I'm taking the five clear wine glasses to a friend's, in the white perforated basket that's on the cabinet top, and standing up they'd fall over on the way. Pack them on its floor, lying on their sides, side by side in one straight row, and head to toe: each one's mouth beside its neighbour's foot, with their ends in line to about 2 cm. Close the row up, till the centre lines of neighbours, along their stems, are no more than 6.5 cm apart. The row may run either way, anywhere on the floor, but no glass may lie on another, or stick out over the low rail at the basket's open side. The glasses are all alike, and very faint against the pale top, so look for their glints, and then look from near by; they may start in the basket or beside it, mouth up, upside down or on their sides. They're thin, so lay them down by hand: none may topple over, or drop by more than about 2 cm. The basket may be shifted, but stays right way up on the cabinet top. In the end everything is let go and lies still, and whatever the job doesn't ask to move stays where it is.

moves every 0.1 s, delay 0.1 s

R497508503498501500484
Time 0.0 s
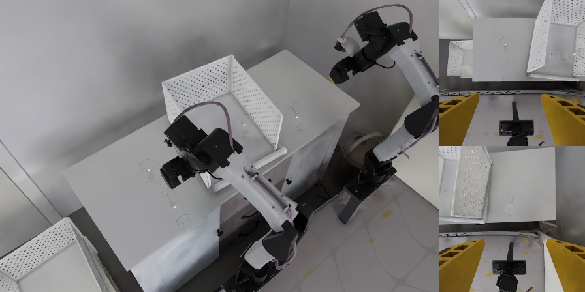C553 R611707486473590535581501559094 L481703390470586541580499560094

R494516505496503499484
R488528509493505498492
R484536512491507498500
R480546514489509497500
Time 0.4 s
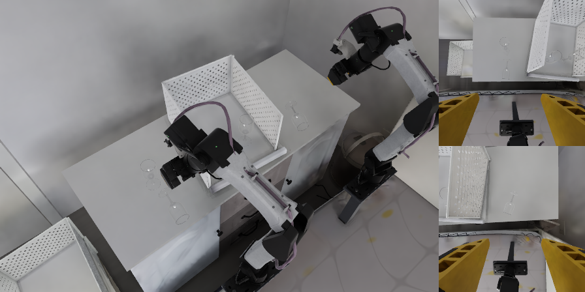C553 R610713488476592531582502557079 L481703390470586541580499560094

R479552515489512496500
R476561515490514496500
R475566514491516495500
R477566511493517495500
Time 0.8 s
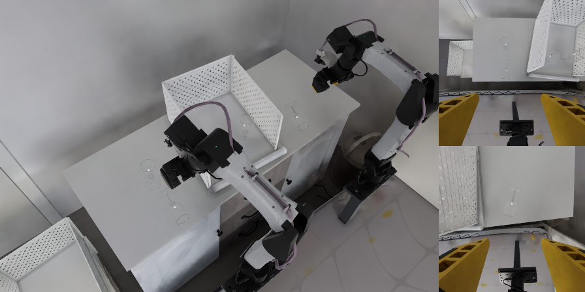C553 R602731494482596523587505549079 L481703390470586541580499560094

R478564510495517495500
R482555508498516496500
R485549507500515497500
R489540504501513497500
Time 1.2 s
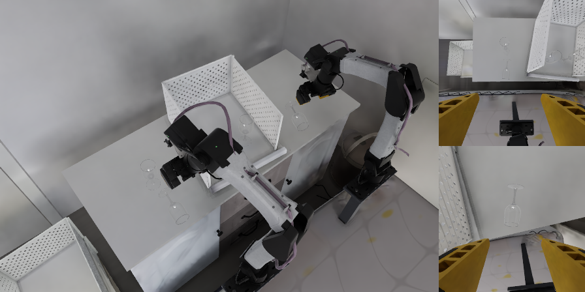C553 R594752497489597521593503537079 L481703390470586541580499560094

R491533503501512498500
R495521501501508498500
R498510501500506499500
R499504501501503499500
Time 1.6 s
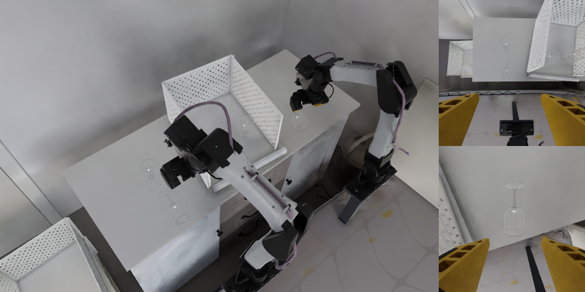C553 R591762498493597522596501528079 L481703390470586541580499560094

R498502501
R498502501
R497502501
R498502500
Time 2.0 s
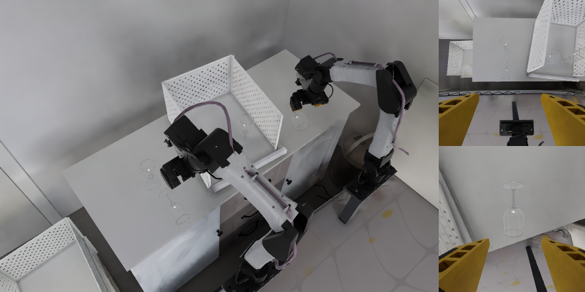C553 R591762498493597523597501526079 L481703390470586541580499560094

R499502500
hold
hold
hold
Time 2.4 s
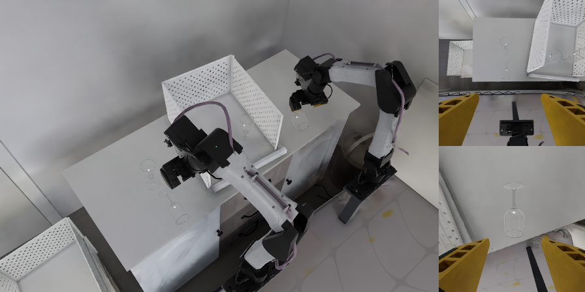C553 R591762498494597523597500526079 L481703390470586541580499560094

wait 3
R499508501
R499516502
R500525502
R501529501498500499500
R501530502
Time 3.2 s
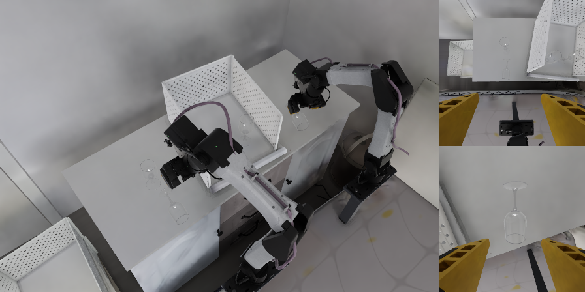C553 R590768499493597524597500526079 L481703390470586541580499560094

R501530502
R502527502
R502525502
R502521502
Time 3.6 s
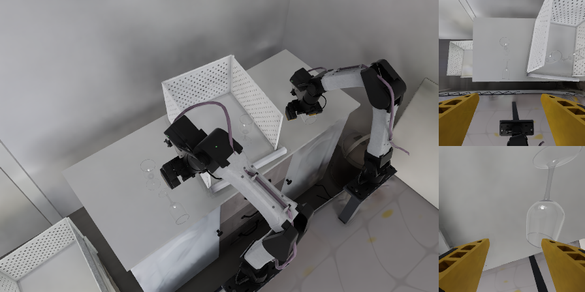C553 R589778501493597524597501526079 L481703390470586541580499560094

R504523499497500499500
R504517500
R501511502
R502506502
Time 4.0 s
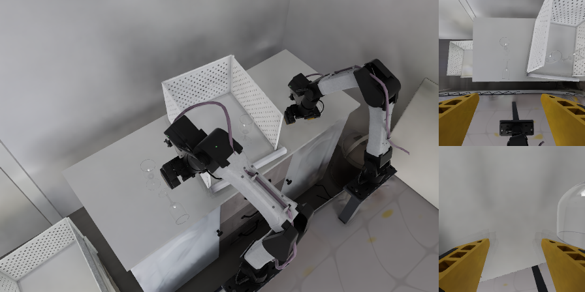C553 R589785500494597523597500526078 L481703390470586541580499560094

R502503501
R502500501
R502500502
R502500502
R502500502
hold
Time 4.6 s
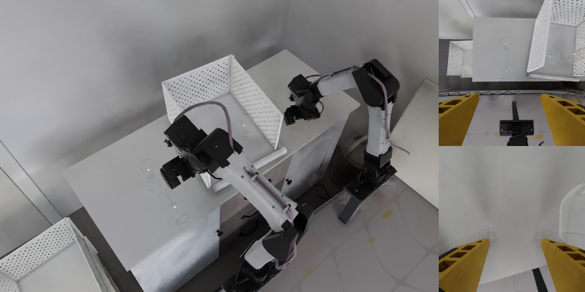C553 R590786500494597523597500525078 L481703390470586541580499560094

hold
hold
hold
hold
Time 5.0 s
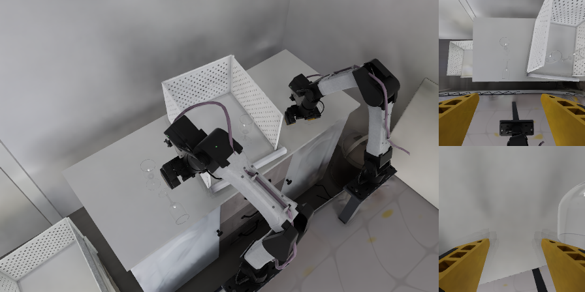C553 R590786501494597522597500525078 L481703390470586541580499560094

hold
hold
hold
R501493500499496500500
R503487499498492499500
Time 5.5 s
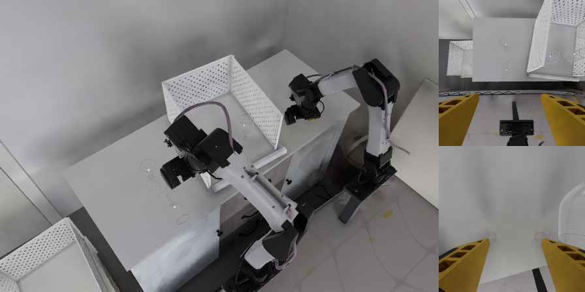C553 R590786501493597522597501526078 L481703390470586541580499560094

R506478501498486499500
R505467506499481501500
R506457515503475502500
R507450522506470503500
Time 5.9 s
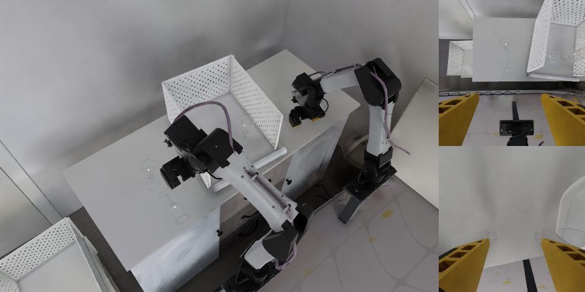C553 R595785498496599513593499537078 L481703390470586541580499560094

R511450527508464503500
R516454530509460502500
R518459528510459501500
R517462527511460500500
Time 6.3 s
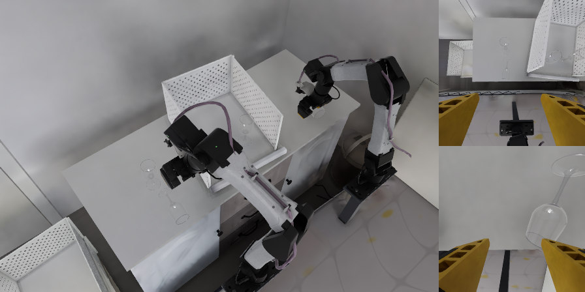C553 R602775506491599513577498563078 L481703390470586541580499560094

R514464524512463500500
R512465522512466501500
R510468518510471501500
R507469516510475501500
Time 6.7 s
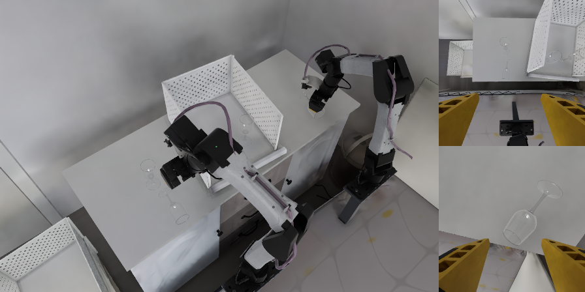C553 R609770513488598516553493585078 L481703390470586541580499560094

R501473511508483502500
R497476507507489502500
R495478505505494502500
R496478504505497503500
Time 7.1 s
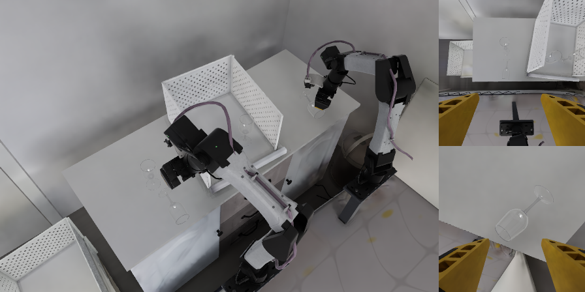C553 R611768515486598516538490592078 L481703390470586541580499560094

R495478505505498503500
R496479504504499503500
R496482504504499503500
R497488503503500502500
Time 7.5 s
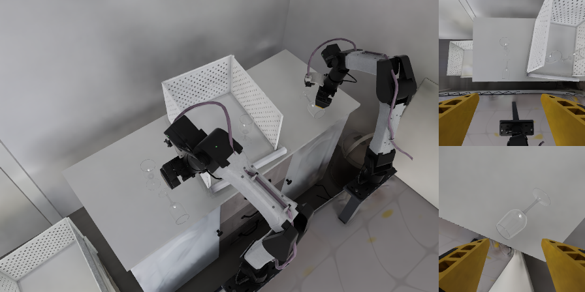C553 R611765516485597518536489592078 L481703390470586541580499560094

R499496500
hold
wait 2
R500502500499505500500
R500503500498509501500
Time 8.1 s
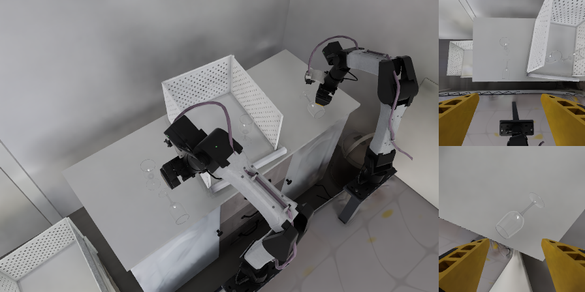C553 R610763516483597520537487592078 L481703390470586541580499560094

R500504500498514501500
R500506500497517501500
R501507500497521501500
R502509500497523501500
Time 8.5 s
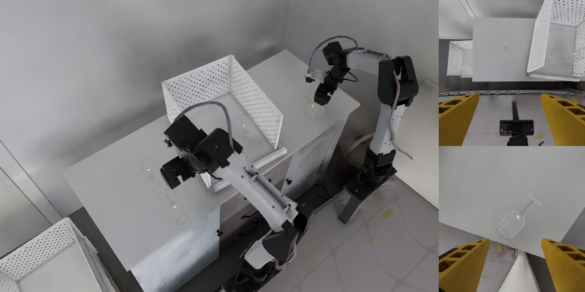C553 R610763516484597520547490588078 L481703390470586541580499560094

R501511500496526501500
R501513499496527501500
R500515498496528501500
R501517498496528501500
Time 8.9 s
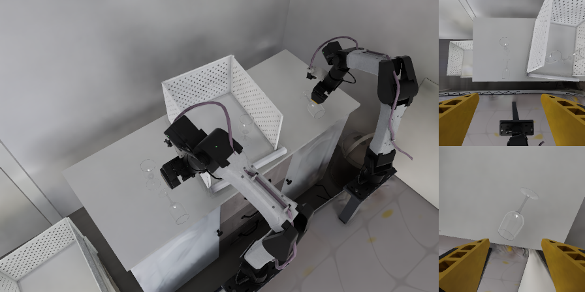C553 R611763517485596522567493574078 L481703390470586541580499560094

R502520496495529501500
R503523494494529501500
R502526494494528501500
R502528494494527500500
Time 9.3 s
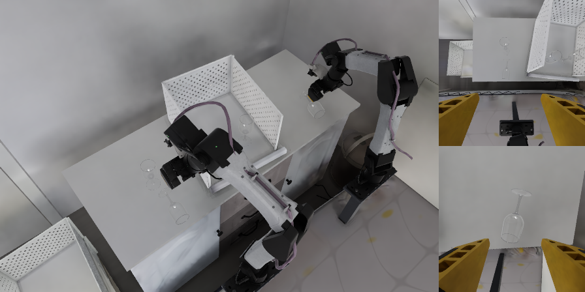C553 R610763518487596524584498554078 L481703390470586541580499560094

R502538495494521499500
R503548495494516498500
R504553493493510497500
R504552492493506496500
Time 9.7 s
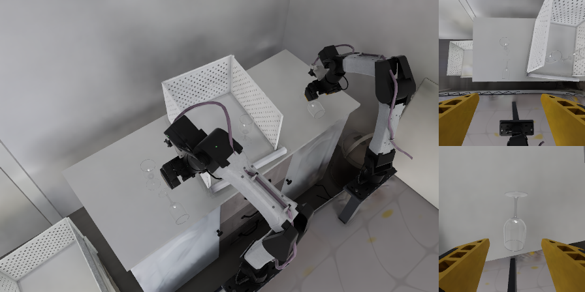C553 R609769519488596526593502538078 L481703390470586541580499560094

R503546493494503496500
R503542493495502496500
R504538491495502495500
R504535490495502495500
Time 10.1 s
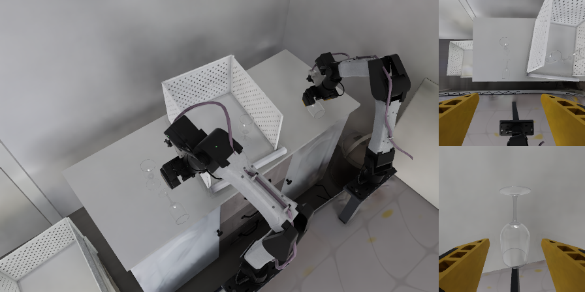C553 R609777520488596525594502535078 L481703390470586541580499560094

R504530490495502495500
R504526489496501496500
R504523489496501496500
R504522489496501496500
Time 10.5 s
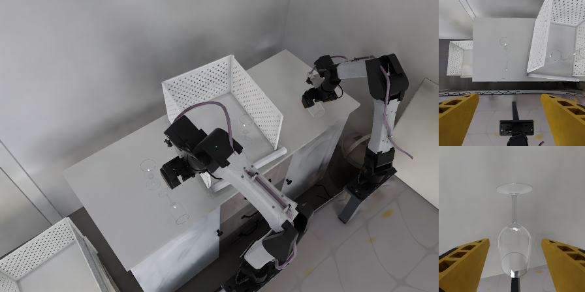C553 R609780520488596525594502534078 L481703390470586541580499560094

R504520490496501496500
R504520490496501496500
R504518491496501496500
R503511495497501497500
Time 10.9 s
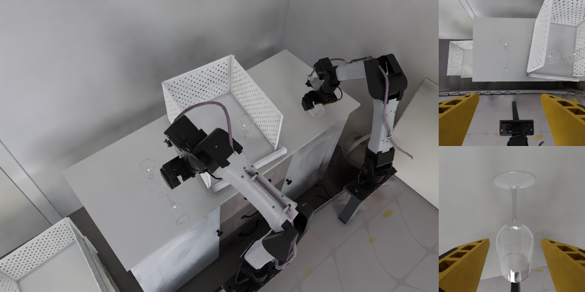C553 R610784518490597523594501534078 L481703390470586541580499560094

R501504499
hold
hold
hold
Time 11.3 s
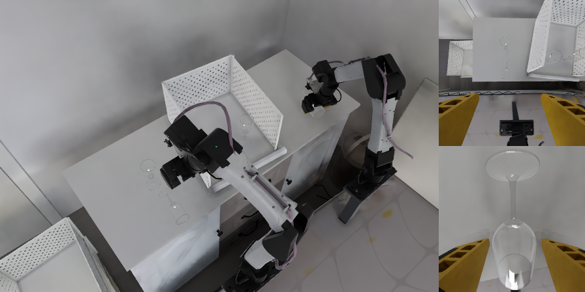C553 R610786517493597521594500533078 L481703390470586541580499560094

hold
R500500500500499501495
R500499501500499501495
R500499500500499501491
R500499500500500500491
